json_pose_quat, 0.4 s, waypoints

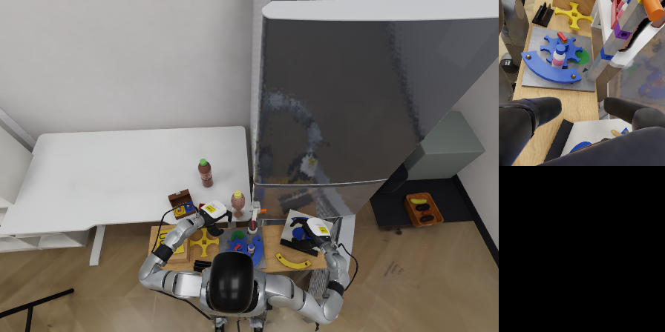R 262 -236 127, 13 74 -66, 96 7 27, 45, tips -19 93 191, -20 151 198, -18 100 111, -38 101 108, -57 105 101. L 286 62 106, -17 -44 -88, 85 -52 9, 43, tips 10 93 193, 11 152 198, 12 102 112, 31 108 109, 50 113 101. Camera -126 -32 1278, 53 0 -85, 4 -100 2
{"right": {"position": [0.262, -0.236, 0.127], "rotation": [0.199, -0.579, -0.705, -0.358], "gripper": 0.045, "thumb": [-0.019, 0.093, 0.191], "index": [-0.020, 0.151, 0.198], "middle": [-0.018, 0.100, 0.111], "ring": [-0.038, 0.101, 0.108], "little": [-0.057, 0.105, 0.101]}, "left": {"position": [0.286, 0.062, 0.106], "rotation": [0.157, 0.851, 0.465, -0.188], "gripper": 0.043, "thumb": [0.010, 0.093, 0.193], "index": [0.011, 0.152, 0.198], "middle": [0.012, 0.102, 0.112], "ring": [0.031, 0.108, 0.109], "little": [0.050, 0.113, 0.101]}}

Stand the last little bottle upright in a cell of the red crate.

{"right": {"gripper": 0.050}, "left": {"position": [0.239, -0.039, 0.036], "rotation": [0.192, 0.850, 0.440, -0.217], "gripper": 0.052, "index": [0.012, 0.152, 0.198]}}
